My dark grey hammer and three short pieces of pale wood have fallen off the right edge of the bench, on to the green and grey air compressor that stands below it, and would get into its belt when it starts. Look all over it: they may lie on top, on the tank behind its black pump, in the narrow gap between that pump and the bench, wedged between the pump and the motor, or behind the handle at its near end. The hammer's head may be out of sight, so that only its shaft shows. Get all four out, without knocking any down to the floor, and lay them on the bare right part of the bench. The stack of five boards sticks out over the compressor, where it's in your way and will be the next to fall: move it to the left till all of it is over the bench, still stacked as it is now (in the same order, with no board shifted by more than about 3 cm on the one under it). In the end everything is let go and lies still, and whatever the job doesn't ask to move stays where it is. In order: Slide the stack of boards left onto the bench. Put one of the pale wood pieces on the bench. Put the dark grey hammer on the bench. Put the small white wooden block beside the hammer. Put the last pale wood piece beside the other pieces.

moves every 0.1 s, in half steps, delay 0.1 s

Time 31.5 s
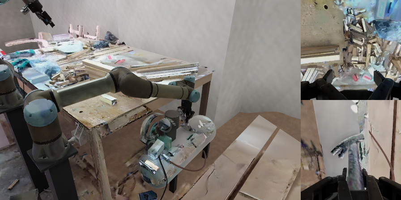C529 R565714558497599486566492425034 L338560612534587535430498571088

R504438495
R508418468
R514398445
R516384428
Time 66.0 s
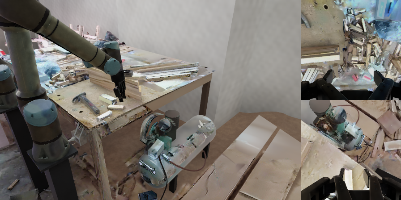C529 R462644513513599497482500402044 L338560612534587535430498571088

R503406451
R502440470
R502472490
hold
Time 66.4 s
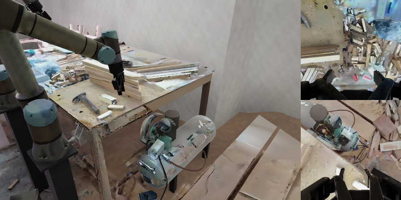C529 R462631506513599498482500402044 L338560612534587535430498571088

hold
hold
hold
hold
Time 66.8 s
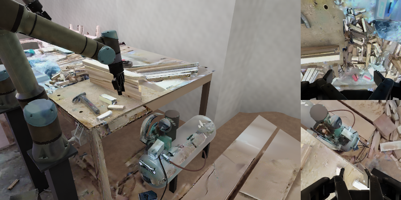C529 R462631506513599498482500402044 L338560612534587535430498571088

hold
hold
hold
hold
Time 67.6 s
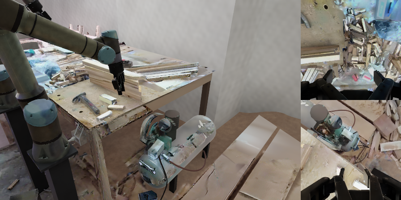C529 R462631506513599498482500402044 L338560612534587535430498571088

done
